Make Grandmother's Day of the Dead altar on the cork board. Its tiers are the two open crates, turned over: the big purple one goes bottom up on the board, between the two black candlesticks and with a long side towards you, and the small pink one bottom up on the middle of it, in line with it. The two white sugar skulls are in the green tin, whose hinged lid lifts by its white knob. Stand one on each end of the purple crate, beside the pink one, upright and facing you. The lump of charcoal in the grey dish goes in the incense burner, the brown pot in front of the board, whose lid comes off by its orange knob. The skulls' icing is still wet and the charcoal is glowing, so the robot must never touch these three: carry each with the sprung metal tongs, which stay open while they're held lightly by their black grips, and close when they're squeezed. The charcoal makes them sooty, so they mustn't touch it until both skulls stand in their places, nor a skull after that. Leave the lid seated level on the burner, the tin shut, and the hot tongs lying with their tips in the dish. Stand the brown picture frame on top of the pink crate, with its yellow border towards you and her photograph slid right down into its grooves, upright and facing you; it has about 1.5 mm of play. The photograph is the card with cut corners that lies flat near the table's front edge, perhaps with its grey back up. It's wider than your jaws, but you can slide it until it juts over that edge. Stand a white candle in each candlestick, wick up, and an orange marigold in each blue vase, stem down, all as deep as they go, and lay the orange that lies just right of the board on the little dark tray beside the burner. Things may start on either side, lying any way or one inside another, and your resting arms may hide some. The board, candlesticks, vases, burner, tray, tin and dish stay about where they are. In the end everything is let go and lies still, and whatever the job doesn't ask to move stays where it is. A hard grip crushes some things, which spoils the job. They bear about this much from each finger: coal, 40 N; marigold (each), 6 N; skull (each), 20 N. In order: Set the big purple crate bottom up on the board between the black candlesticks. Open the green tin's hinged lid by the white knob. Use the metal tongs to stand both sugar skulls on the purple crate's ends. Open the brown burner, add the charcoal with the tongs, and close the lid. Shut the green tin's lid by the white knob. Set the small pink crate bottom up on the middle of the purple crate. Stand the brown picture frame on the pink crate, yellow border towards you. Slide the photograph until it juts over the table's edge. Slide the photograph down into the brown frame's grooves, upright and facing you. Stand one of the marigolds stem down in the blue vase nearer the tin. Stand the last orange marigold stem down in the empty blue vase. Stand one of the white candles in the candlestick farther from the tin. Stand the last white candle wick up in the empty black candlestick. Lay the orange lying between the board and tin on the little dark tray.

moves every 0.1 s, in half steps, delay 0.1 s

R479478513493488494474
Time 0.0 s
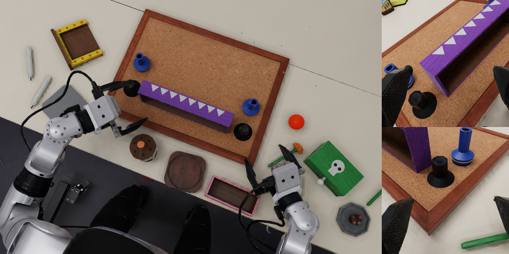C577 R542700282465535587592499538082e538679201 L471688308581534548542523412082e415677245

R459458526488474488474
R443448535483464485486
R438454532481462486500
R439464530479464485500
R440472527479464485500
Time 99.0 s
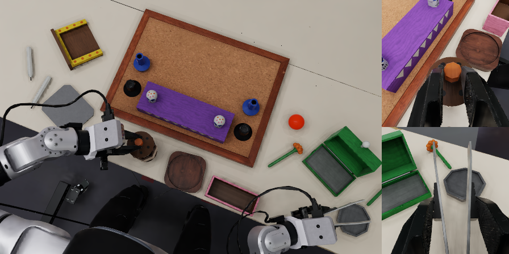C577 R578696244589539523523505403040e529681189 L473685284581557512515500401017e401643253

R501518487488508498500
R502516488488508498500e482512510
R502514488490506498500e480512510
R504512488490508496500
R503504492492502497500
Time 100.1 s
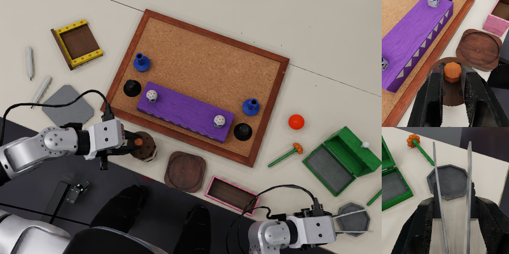C577 R580699241592538512514496401040e527683191 L473685284581558512515500401017e401643253

R496502500
hold
hold
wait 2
R498514501
R498524501
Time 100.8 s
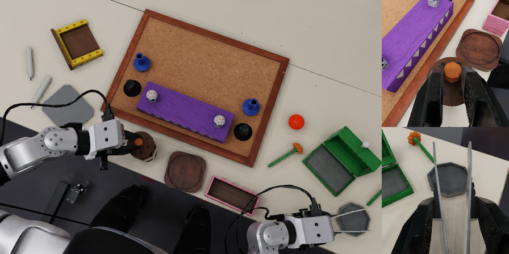C577 R579700241591539513515496401040e526683191 L473685284581558512515500401017e401643253

R497530499
R499526498
R499522498
R499520498
R499520498
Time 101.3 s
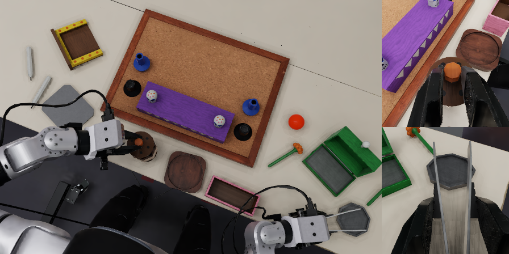C577 R579705241591539512515495401040e525684191 L473685284581558512515500401017e401643253

R500520500
R500520500
R498514501
R498508501
R498506501
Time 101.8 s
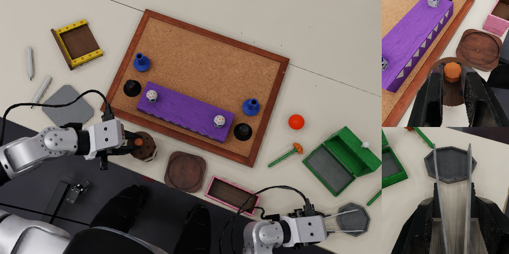C577 R579708240592538512515495401040e524684191 L473685284581558512515500401017e401643253

R498504501
R498504501
R498504501
hold
hold
R498500501498500501522
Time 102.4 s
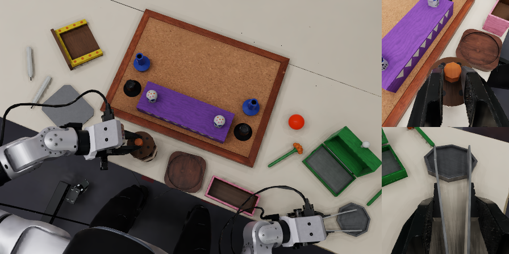C577 R578709240591539512515495401040e523684192 L473685284581558512515500401017e401643253

R499500503500500500522
R499500503500500500512
hold
hold
hold
